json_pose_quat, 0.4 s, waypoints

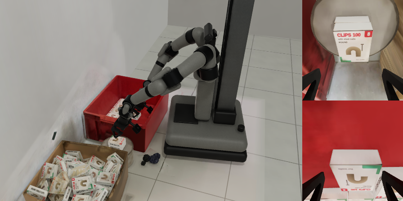R 436 -154 40, 30 -9 -95, 26 97 -1, 81. L 455 277 225, 33 -8 -94, 23 97 0, 85. Camera 93 1577 1354, 11 -82 -56, -99 -13 0
{"right": {"position": [0.436, -0.154, 0.040], "rotation": [0.158, 0.128, 0.979, -0.026], "gripper": 0.081}, "left": {"position": [0.455, 0.277, 0.225], "rotation": [0.171, 0.115, 0.978, -0.022], "gripper": 0.085}}

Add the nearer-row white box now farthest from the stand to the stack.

{"right": {"position": [0.435, -0.151, 0.022], "rotation": [0.158, 0.127, 0.979, -0.020]}, "left": {"position": [0.455, 0.265, 0.275], "rotation": [0.178, 0.203, 0.963, -0.006], "gripper": 0.086}}
